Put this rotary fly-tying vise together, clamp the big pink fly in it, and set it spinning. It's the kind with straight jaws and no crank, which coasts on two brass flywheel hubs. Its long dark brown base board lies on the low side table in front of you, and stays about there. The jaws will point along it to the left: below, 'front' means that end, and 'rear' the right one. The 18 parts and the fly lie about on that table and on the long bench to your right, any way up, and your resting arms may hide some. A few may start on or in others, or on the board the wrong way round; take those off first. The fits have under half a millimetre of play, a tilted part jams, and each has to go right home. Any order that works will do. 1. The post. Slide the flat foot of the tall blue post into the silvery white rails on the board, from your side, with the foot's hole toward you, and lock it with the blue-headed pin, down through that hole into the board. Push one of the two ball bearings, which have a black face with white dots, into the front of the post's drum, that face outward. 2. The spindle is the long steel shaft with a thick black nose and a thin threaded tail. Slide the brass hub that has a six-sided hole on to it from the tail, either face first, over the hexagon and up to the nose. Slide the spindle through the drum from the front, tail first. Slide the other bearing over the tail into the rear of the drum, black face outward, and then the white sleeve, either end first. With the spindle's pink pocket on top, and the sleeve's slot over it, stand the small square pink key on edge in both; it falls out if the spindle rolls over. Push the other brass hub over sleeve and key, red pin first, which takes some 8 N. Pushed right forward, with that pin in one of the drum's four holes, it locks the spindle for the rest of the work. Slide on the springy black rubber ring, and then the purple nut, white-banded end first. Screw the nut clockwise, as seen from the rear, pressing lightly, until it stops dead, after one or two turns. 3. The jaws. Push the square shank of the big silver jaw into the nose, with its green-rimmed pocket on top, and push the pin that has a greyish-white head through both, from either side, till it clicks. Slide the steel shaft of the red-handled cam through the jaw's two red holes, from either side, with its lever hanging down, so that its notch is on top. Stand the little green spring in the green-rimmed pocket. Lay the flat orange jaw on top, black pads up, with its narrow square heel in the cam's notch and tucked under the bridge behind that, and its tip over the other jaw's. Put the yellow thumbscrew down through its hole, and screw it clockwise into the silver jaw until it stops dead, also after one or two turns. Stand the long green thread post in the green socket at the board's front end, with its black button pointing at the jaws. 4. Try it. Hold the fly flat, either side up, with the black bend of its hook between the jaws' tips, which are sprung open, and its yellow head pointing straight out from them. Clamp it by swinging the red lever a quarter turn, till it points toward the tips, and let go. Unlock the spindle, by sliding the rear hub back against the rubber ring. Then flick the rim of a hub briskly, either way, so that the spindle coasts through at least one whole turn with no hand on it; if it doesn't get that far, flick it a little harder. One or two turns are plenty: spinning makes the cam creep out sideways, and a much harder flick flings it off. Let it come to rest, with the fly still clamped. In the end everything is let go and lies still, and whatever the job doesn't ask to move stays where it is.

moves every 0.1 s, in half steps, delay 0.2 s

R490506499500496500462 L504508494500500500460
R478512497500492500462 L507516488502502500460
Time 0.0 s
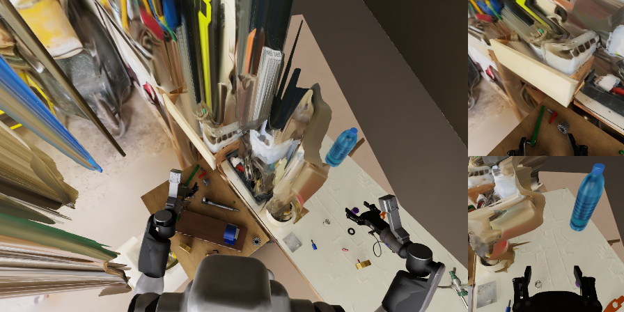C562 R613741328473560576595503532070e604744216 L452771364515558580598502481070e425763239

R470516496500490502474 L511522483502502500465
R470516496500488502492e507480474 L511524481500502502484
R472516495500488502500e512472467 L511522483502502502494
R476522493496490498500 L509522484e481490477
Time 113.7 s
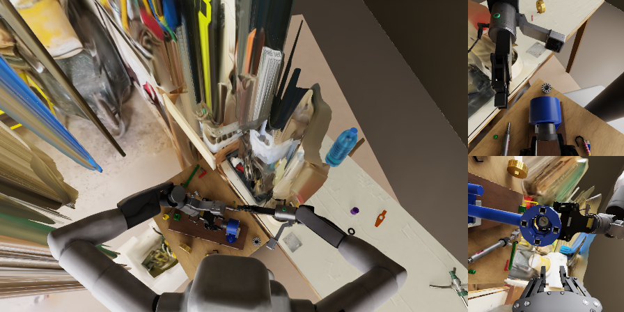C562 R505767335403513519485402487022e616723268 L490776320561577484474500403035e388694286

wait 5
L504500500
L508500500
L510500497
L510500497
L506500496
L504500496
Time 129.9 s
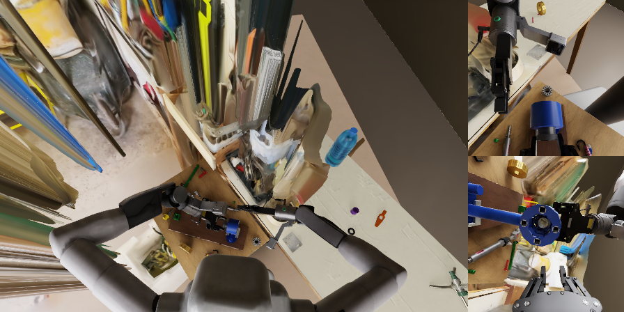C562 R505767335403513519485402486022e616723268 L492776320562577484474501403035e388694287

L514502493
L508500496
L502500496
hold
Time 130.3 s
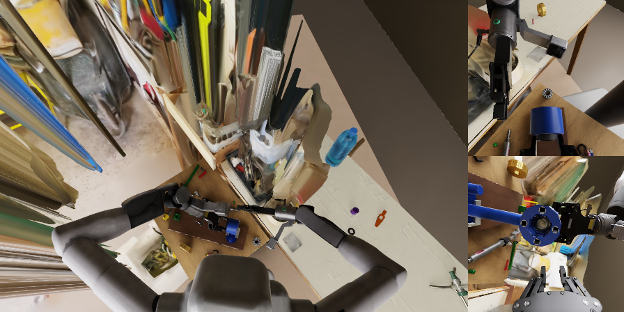C562 R505767335403513519485402486022e616723268 L494776319562577484474501403035e389695289

hold
L500502500500500502514
L500500500500500502509
L500500500500500500506
hold
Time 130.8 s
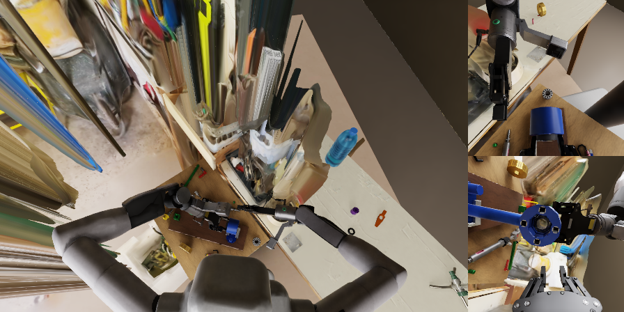C562 R505767335403513519485402486022e616723268 L494776319562577484474500403039e389695289

hold
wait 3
L490492501
L480486501502498498500
L476480501502498496500
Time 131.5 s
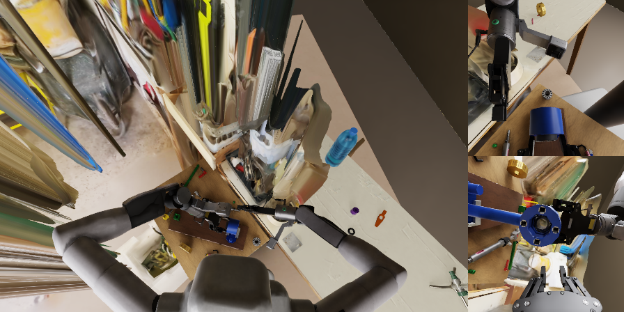C562 R505767335403513519485402486022e616723268 L494776319562577484474500403043e389695288

L476480499502498496500
L482484501
L488500493502498492500
L489514487501496488500
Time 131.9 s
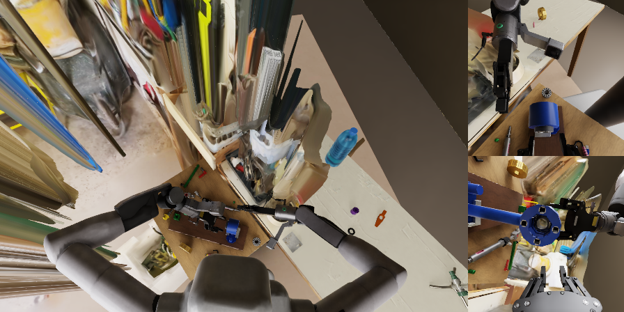C562 R505767335403513519485402486022e616723268 L490772319564575485476502403043e386694283

L487526479501494488500
L489524479501496488500
L489524477499496488500
L491520482500496492500
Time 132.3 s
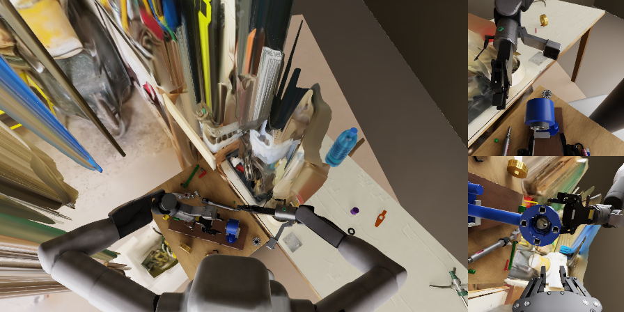C562 R505767335403513519485402486022e616723268 L488774317571570488478506403043e383696278

R494492502494504498540 L491518482502496492527
R488486507488506499540 L489518481505494488527
R484478507488506501536 L485522477503492488517
R486478509488506499517 L485522475501492488500
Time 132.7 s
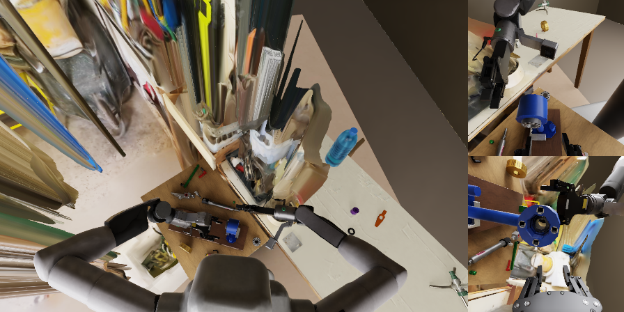C562 R505766335403514520484402490043e616723268 L487777314576564492482509402059e381698273

R486478507488506499507 L487520479503492488500
R486476509488508499500 L483518479503492490500
R484478509488508499500 L479516477505490490500
R484476507488508501500 L479514479507490490500
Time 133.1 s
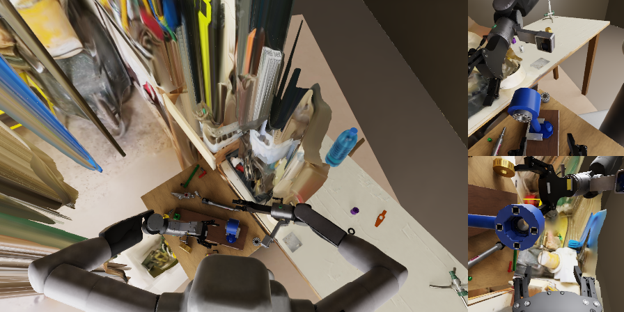C562 R501763337404517523483401501070e616721269 L484781310582557498488514402069e378699267

R484476507486508501500 L479516477505490490500
R486480505488506499500 L483512481504492492500
R488480507490504499500 L479512483506492496500
R486480509488506499500 L473510485510490496500
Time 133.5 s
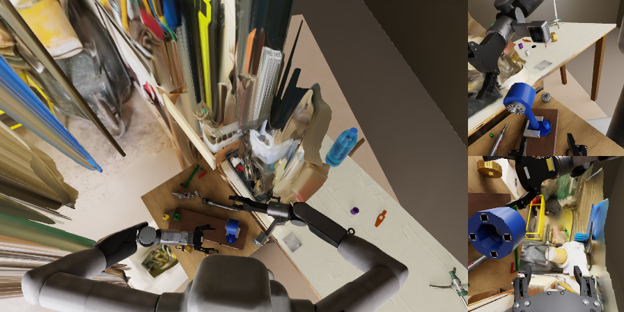C562 R498759338406520527483402513070e617721269 L481783306587550507496520402069e377699261

R484478509488508499500 L473508481510490494500
R482478505488506501500 L473508481510490494500
R484480505488504501500 L475510485510490496500
R484480505486506499500 L473510485512492497500
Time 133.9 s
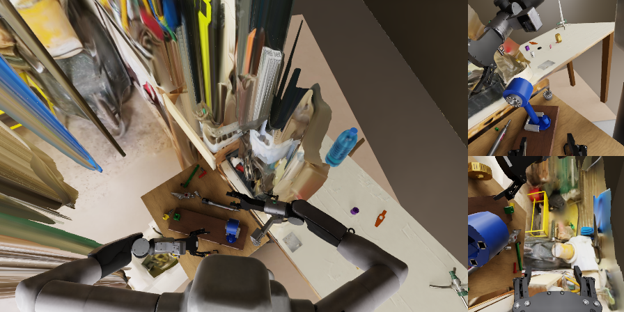C562 R496755340407523530483404523070e616720270 L476784303588545516504527404069e375698255

R484480505484508499500 L471506485514494499500
R482478503484508501500e494506504 L469506488516494499500
R484480505486508499500e494508506 L471506489516492499500
R480480501480510499500 L478504491522494497500
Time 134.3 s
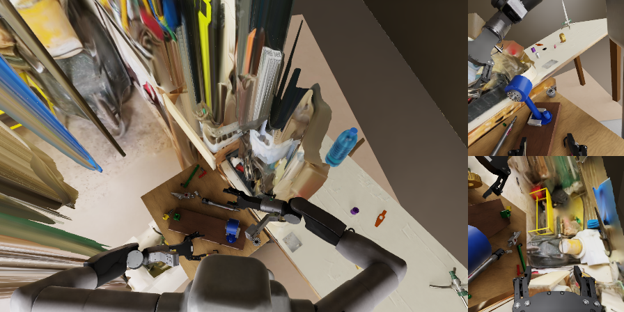C562 R493752341409528532484408535070e616719272 L472784301588540525509537408069e375697251

R478478499472514499500 L482502493528498497500
R482480499480510501500 L490504493520500499500
R484482497480510499500 L508502500522498493500
R484488497470514498500 L520496507531496488500
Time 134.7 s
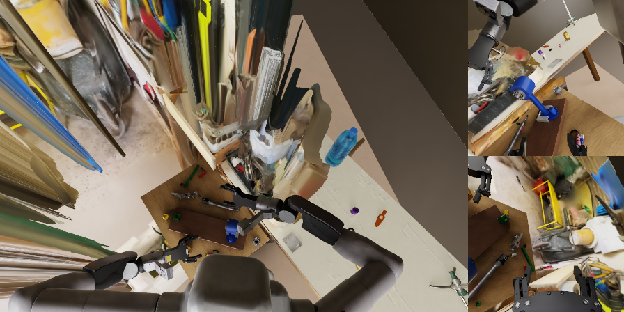C562 R489749342412534534487415551070e614720274 L467784300588533534513552416069e375698251

R482486491472512499500 L528502503525492485500
R486492491474512499500 L530504502517488483500
R490494491480510499500 L526508499511492487500e511546523
R491496488478512499500 L514512499505484488500e512548509
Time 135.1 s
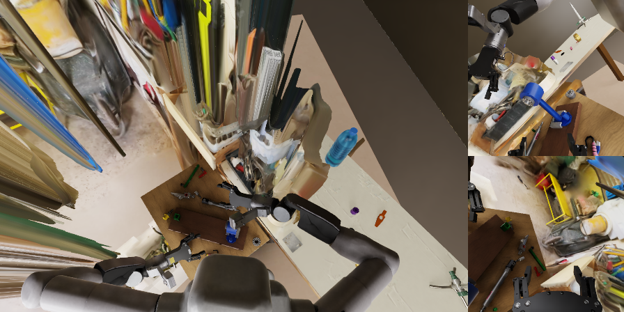C562 R487747341416542535492427568070e612720277 L471782303588517545524566429069e377703259

R493504484470514498500 L500514508503470484500
R493506480472512499500e488520505 L496520496499472488500
R495506482478512499500e490522501 L488524491496478492500
R497514478476512499500 L480524493494478494500
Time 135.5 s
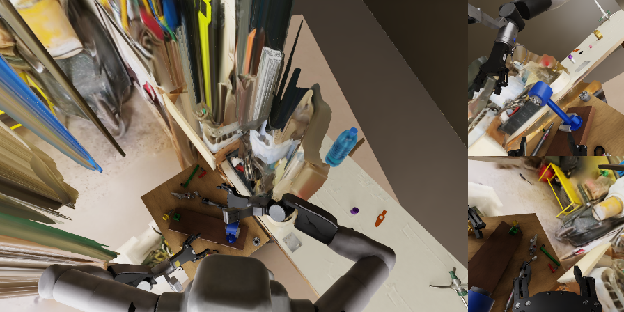C562 R486748339420550534498442581070e610721279 L472784304580505559542566437069e380713263

R499512480480508499500 L479522489492482496500
R501510486486506501500 L481520485492486498500
R501512486488506501500 L479520487494486500500e499512476
R501514486486506499500 L479518487494486498500e497512472
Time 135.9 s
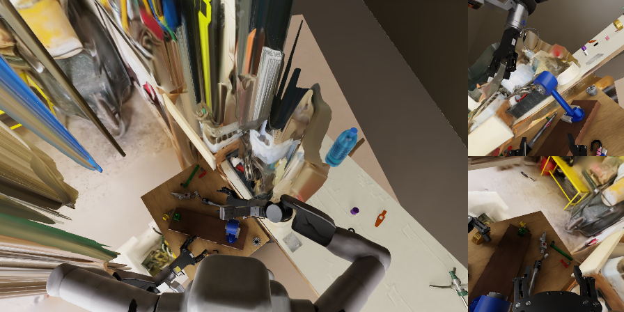C562 R486750336423556532504455589070e609724279 L468788303571505570553562442069e381718263

R501512486486506499500 L475518487492486498500
R502506492492504500500 L484512493496492500500
R501508490492504500500 L486510493496492500500
R503512486488506501500 L482512491496490500500
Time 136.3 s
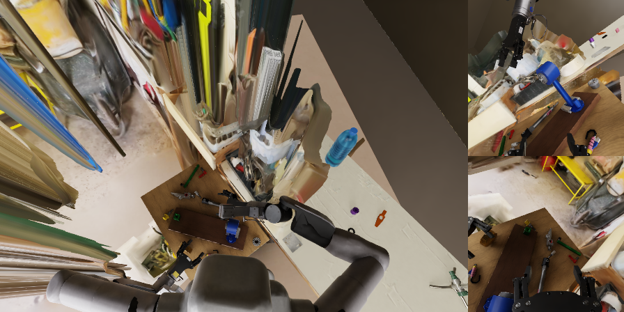C562 R486753334425559530508463592070e608725279 L464791301564508576559558444069e381720260

R503514484488506501500 L479516487494490500500e497506476
R503514484488506499500 L479518485492488500500e497504472
R505516486488506499500 L473518487492488500500
R503512488490504501500 L477514487494490500500
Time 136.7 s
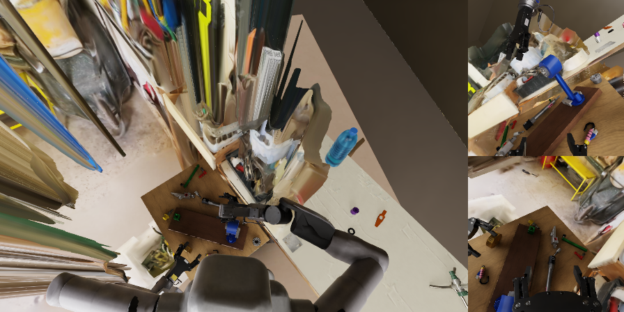C562 R487755331426561529512470595070e608726278 L460793299559510580563556447069e381721258

R503514486488506501500 L477514489496490500500
R505514486488506499500 L479514489494490500500
R505514486490504499500 L483516487494490500500e499502474
R503512488490504501500 L483512489494490500500e496502470
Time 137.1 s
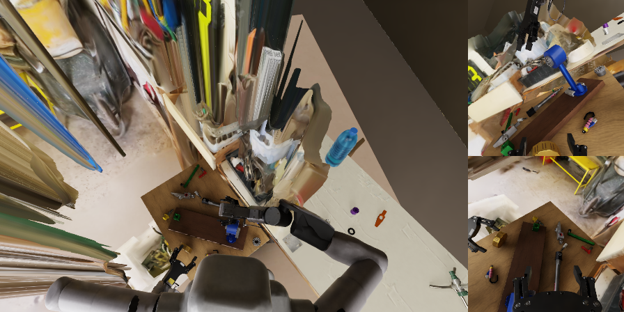C562 R488758329428564527516478596070e608727277 L455796297552514584567554449069e381722255

R503512488490504501500 L481512489494492500500
R503510490492504500500 L484510491496492500500
R504508492494504500500 L486508493496494500500
R504508492494504498500 L490508493496494500500
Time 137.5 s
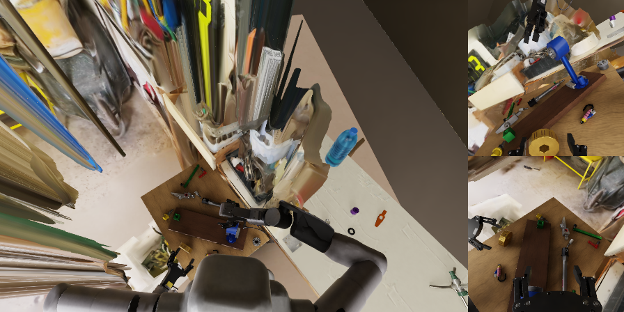C562 R489760326429566524518484597070e608729276 L452799295546517587571552452069e381723251

R502508492494502498500 L492506494e499500478
R500506492494502500500 L496506498e499500476
R502508492494504500500 L494506502498496502500
R504510492494504500500 L494506504
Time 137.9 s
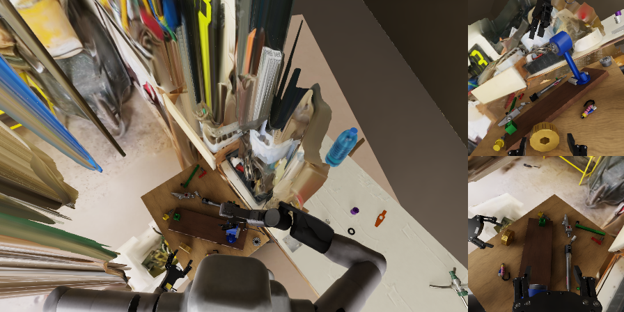C562 R489762325430567523520488597070e608730276 L450800294543519588573550453069e381723249

R501508490494502500500 L498504504
R504508492494502500500 L498504504500498500500
R504506494494502500500 L498506504e501502482
R504508494494504498500 L498506504498496500500e501502480
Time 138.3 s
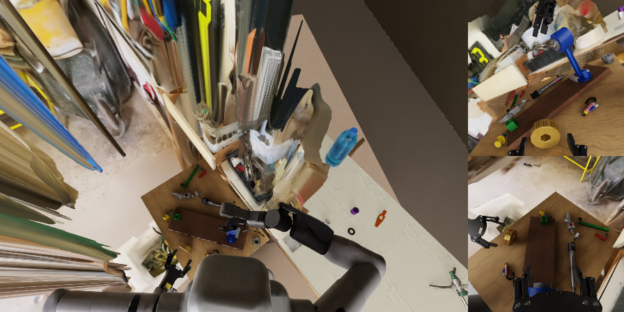C562 R490763324430568522523492597070e608731275 L449801294542521589573551454069e380723247

R504508494496504498500e504492502 L496506502
R500506492496502500500e506488502 L500504502
R504508494496502498500 L500504504500498498500
R506506496494502498500 L500504504
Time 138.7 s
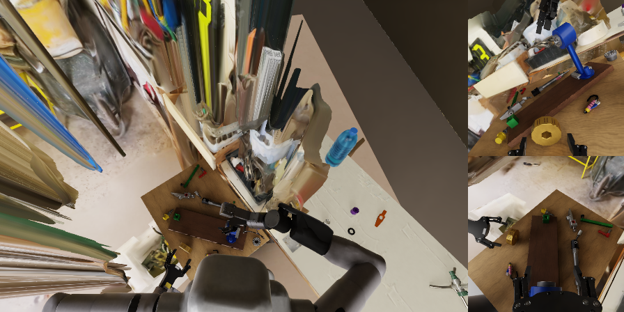C562 R490764322431569521525496597070e608731275 L448802295540522589574550455069e380723245

R504508494494502500500 L500504504498496500500e501502482
R504508496496502500500 L498504504e501500480
R504508496 L498504502
R504504498
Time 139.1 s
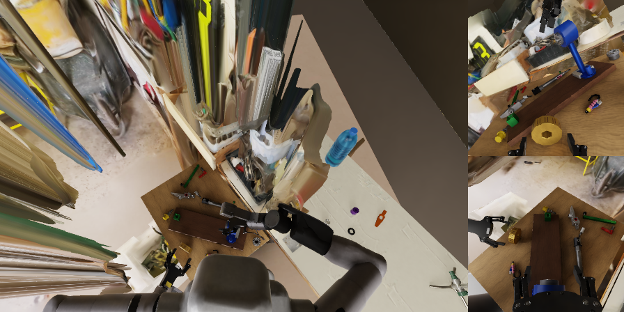C562 R490765321431570519526499597070e608730275 L448803295538522590575550456069e381723244

Re504490502
Re504490504
hold
hold
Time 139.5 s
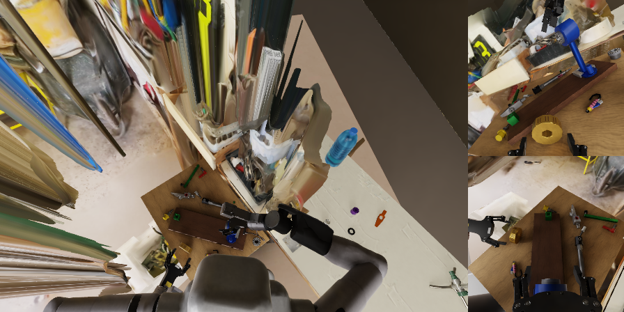C562 R490766321431570519526500597070e608730274 L448803296538522590575549456069e381723243

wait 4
L507502514
L513504523
L513500529504502500500
L511498523
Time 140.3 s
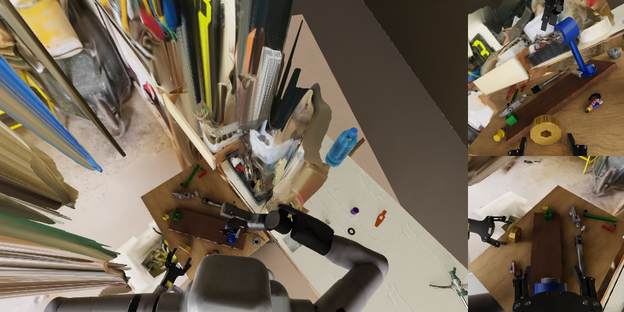C562 R491766321431570519526499597070e609729275 L448804297538523590575549456069e381724243

L507500518
L507500516e501504488
L505500516e503504486
L503502512
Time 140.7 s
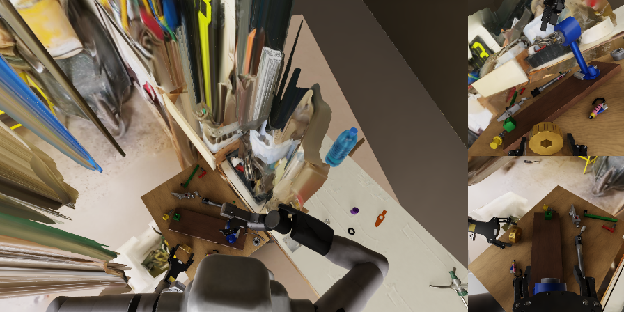C562 R491766321431570519526499597070e609729275 L451804301539522590575549456069e382726243

L507504512
L505502512
L503498510502500500491
L500498506502500500491
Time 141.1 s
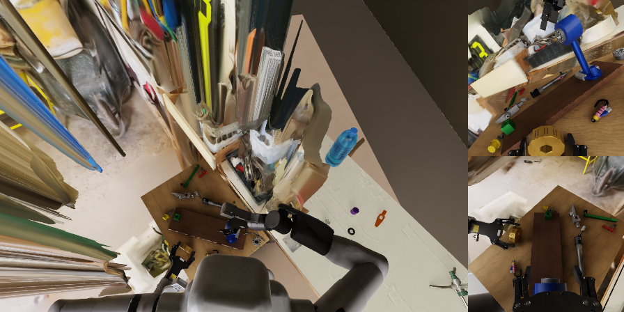C562 R491766321431570519526499597070e609729275 L452805303539522590575549456069e382726242

L500500502500500500494
hold
hold
L500498502
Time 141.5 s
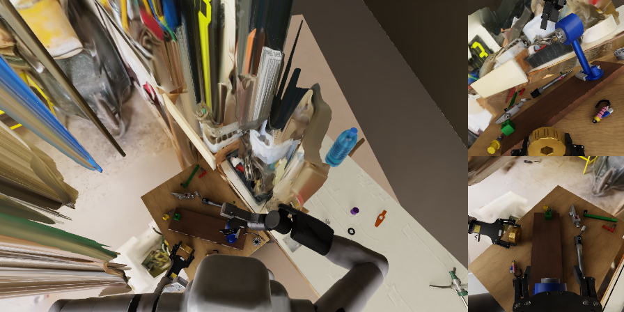C562 R491766321431570519526499597070e609729275 L452805304539522590575550456061e382727242

L500496502500500500460
L502498502500500500460
L502498500502502500460
L502498500502502500460
L502498500500500500460
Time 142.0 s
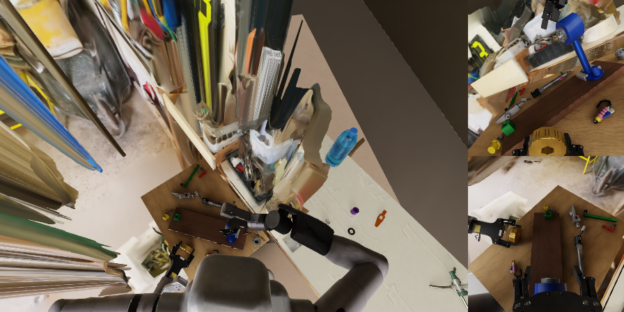C562 R491766321431570519526499597070e609729275 L452805304539522590575549456058e382727242

hold
hold
hold
hold
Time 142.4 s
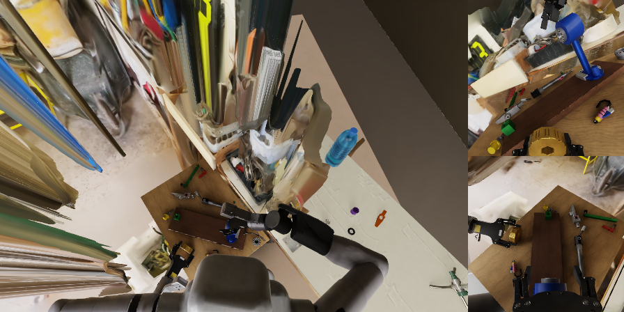C562 R491766321431570519526499597070e609729275 L452805304539522590575550456058e382726242

L502468502502502500490
L504438504504506502490
L513440511514516505490
L519456517522524509490
L519470523526526509490
L517476525527526511490
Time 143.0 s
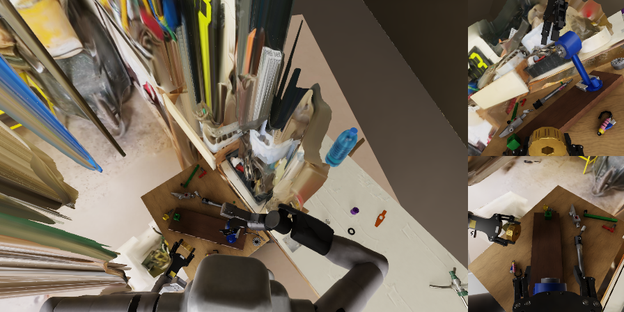C562 R491766321431570519526499597070e609729275 L454796305546518587570554453058e380721244

L517480525527526511490
L519480525527526511490
L517482525527526511490
L521480525526526509490
